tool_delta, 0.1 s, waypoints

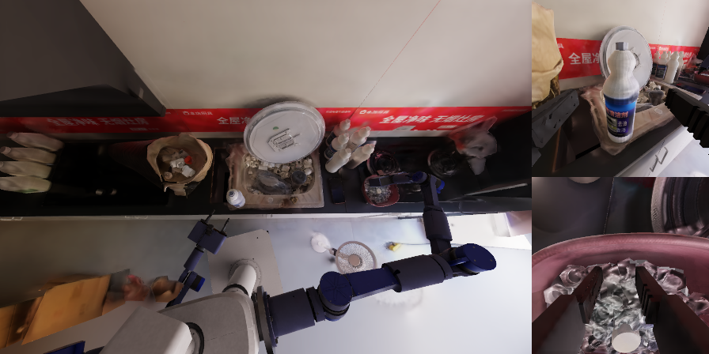R 635 972 273, -5 97 22, 97 0 23, 28. L -217 840 59, 47 5 88, 88 -1 -47, 77. Base. Head -28 47. Camera 1050, 0 96 29, 100 0 0

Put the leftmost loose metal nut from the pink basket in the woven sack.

R500500504500499499472 L500500500500500501501 B500500500 E501500
